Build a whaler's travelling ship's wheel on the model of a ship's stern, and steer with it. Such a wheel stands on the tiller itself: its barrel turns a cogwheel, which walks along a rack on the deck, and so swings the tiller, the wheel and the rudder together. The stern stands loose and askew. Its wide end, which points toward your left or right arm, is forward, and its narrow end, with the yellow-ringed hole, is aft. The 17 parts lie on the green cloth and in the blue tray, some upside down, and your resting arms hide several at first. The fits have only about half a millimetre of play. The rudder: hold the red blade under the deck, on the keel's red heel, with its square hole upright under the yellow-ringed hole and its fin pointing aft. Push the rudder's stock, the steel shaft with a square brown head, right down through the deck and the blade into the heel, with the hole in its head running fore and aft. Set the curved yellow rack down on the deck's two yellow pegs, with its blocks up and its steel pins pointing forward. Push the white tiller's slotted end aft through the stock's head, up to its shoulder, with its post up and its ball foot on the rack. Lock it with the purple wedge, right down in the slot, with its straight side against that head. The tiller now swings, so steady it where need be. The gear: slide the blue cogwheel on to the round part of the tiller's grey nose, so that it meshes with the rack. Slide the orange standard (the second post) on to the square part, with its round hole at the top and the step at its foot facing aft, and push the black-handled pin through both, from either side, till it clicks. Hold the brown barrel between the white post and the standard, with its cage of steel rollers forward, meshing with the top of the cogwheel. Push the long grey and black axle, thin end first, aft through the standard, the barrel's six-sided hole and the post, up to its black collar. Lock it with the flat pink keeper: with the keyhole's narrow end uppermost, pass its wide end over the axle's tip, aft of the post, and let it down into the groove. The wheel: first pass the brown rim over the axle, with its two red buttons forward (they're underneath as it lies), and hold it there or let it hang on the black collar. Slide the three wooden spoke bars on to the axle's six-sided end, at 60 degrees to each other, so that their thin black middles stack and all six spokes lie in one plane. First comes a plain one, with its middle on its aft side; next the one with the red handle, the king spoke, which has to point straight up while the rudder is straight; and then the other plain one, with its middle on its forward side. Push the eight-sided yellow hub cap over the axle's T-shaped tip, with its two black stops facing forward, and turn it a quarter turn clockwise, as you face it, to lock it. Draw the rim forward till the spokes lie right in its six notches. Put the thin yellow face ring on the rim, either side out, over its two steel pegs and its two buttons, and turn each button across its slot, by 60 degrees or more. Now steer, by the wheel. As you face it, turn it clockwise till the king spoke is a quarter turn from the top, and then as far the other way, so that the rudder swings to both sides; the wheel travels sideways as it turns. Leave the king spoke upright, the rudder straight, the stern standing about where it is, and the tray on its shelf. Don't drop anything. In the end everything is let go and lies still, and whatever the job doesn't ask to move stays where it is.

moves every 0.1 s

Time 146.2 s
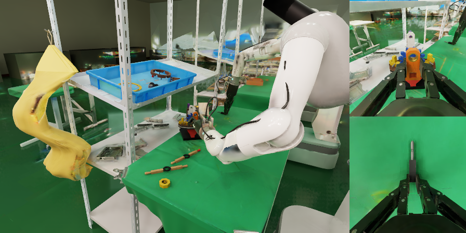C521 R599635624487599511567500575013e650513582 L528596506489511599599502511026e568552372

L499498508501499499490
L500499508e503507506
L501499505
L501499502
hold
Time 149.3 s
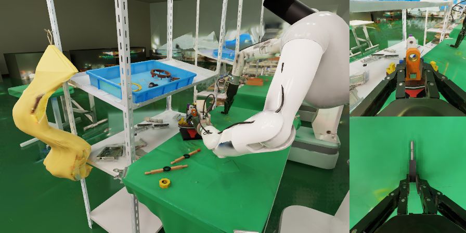C521 R599632624487599511567500575013e651512582 L526596515489510599599500511026e566556378

R496472492498497501490
R493474482496494501490
R489478473495493501490
R487482469495493502490
R487485468494492502490
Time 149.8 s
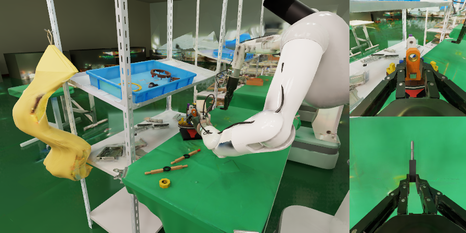C521 R594621612485599502558507581013e652507583 L526596515489510599599500511026e566556378

R492490481496495501490
R491490480496496501490
R489488472496494501490
R485486466495492502490
R490491478496495501490
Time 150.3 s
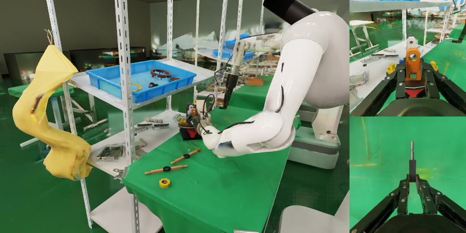C521 R590616600483598493549514586013e652505583 L526596515489510599599500511026e566556378

R491491478496495501490
R489488472496493502490
R485486466495492502490
R491491478496495501490
R491491477496494501490
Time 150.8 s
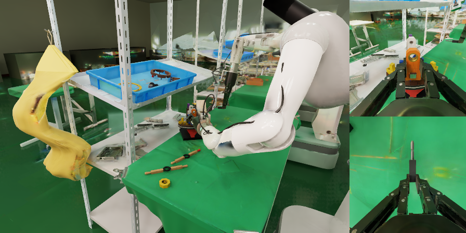C521 R585611588482597485540521589013e649504583 L526596515489510599599500511026e566556378

R490488472496494501490
R485486465495492502490e493491500
R491491478497495502490e496491500
R491492478497495502490
R490490472496494502490
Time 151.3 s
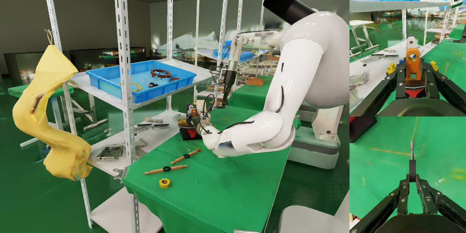C521 R580606575482595476530528591013e647502583 L526596515489510599599500511026e566556378

R487487465495492502490
R492491477496494501490
R492492477497494501490
R490491472496494501490e490492499
R486488464495492502490e488491498
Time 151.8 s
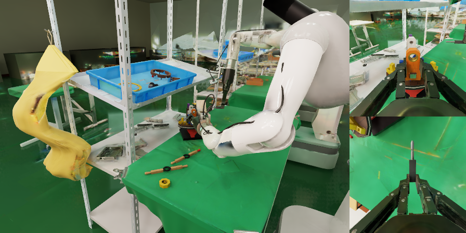C521 R575601560483593467519536591013e642500583 L526596515489510599599500511026e566556378

R491493478497495502490
R491494477497495502490
R490493471496494501490
R487491463495492502490
R492495476497495501490
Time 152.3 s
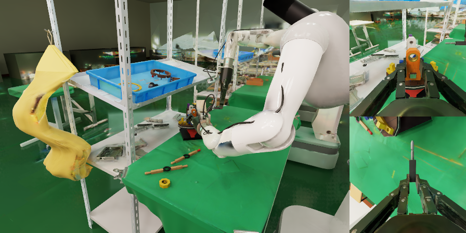C521 R570597547484590460509542590013e637499582 L526596515489510599599500511026e566556378

R491498477497495501490e488495497
R488499470496494501490e483495496
R484496465496494502490
R490498478498496501490
R489502478498496501490
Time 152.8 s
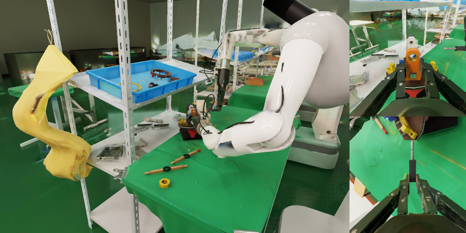C521 R565597535485588454500546589013e630499580 L526596515489510599599500511026e566556378

R485506472497495501490
R483506466497494501490
R489504478498497500490
R490505482498498500490
R490508484499498500490
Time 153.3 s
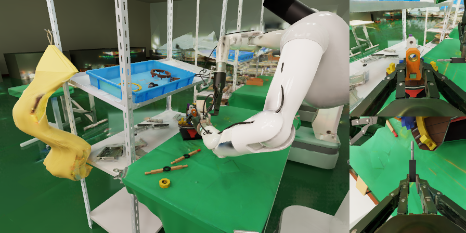C521 R558600523488586450494549587013e622502577 L526596515489510599599500511026e566556378

R490507482499497500490
R492506487499497500490
R494505491
R494503493
R493502495
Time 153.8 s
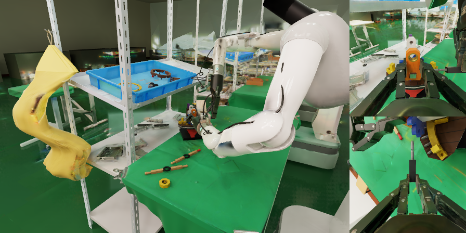C521 R555602518489585449492550586013e616504574 L526596515489510599599500511026e566556378

R492502496
R493501497
R493501496
R494501496
R497501497
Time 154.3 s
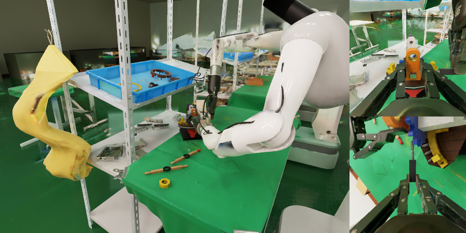C521 R551603517489585449492550586013e613504572 L526596515489510599599500511026e566556378

hold
hold
hold
R498500498500499500490
R496500498
R496499498
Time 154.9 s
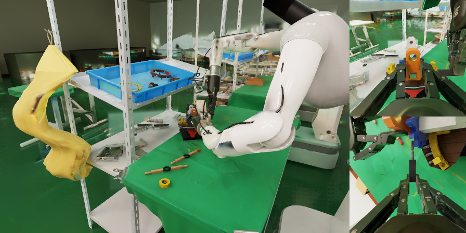C521 R550603517490585449491550586013e611504571 L526596515489510599599500511026e566556378

R496499498499499501490
R495499499
R495500499
R495500498
R495500498
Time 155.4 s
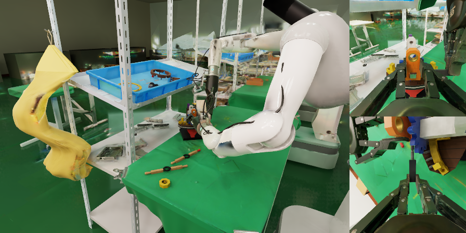C521 R548603517489585449490551586013e609505570 L526596515489510599599500511026e566556378

R497500499
R499499498
R499499498
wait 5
R496499499
R493499498
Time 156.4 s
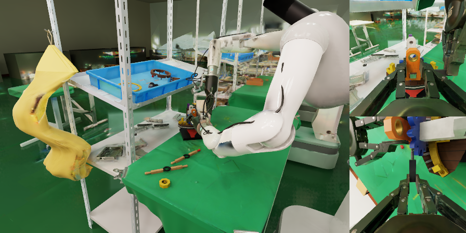C521 R546603516489585449490551586013e608505569 L526596515489510599599500511026e566556378

R492499498
R493499498
R493499498
R493499498
R496499498
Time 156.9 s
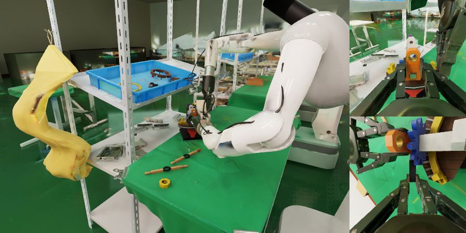C521 R543603516489585449490550586013e604505566 L526596515489510599599500511026e566556378

R496499499
R495499498
R496499498
R496499498e493494494
R494499498e491494492
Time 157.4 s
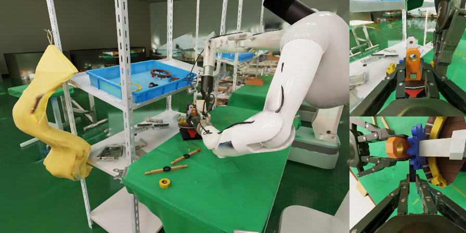C521 R540603516489585449490550586013e601504564 L526596515489510599599500511026e566556378

R495499498
R498499499
R499499499
R499499499
R499499499
R499499499
R499499499
R499499499
R499499499
R499499499
R499499499
R499499499
R499499499
R499499499500500500514
R499499499500500500514
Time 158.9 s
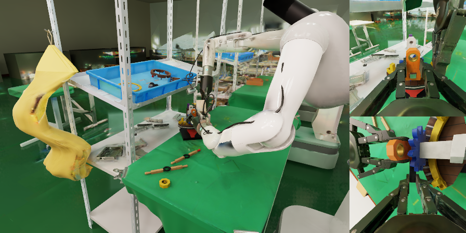C521 R540603515490585448490551586018e600504562 L526596515489510599599500511026e566556378

R499499499500500500512
R500501503
R501501503
R501501502
R501501502
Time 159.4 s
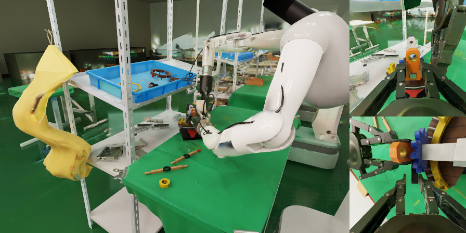C521 R539603515490585448490551586025e600503562 L526596515489510599599500511026e566556378

R501501502
hold
R501490507
R502480513
R501472517500501501527 L501500500501500500514
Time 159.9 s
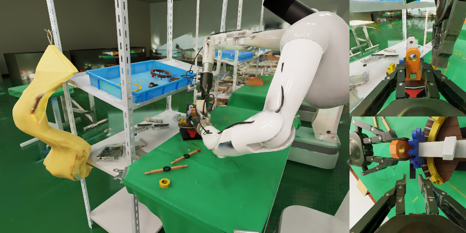C521 R540599518490585449490550586025e600501562 L526596515489510599599500511026e566556378

R501470517501501501527 L501500500501500500513
R497469520503501503519 L499500499500500500511
R493469520504502504505 L496500498
R493472519504502504500 L497500499
R492472519505502505500 L500500492
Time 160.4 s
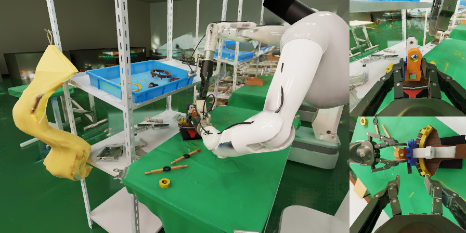C521 R538583528484587454489544589051e604490566 L527596515490509599599500510037e566556378

R492472520505502505500 L501498485
R490470522505502506500e513472503 L501499480
R495481514504502503500e508478501 L501498487
R493480512504502504500 L500498488
R492476515505502505500 L498496486499501502500
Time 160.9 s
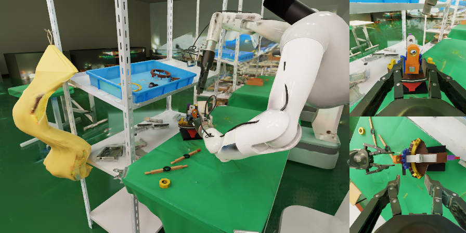C521 R535572535477589461489537592051e609480567 L528595509490509599599500510037e567554374

R489470522506503506500 L498496483498501502500
R494480515504502504500 L498497488
R494481514504502504500 L494492496497503503500
R492476518505503505500 L488487500496506505500
R489470521506504507500 L482484500494507508500
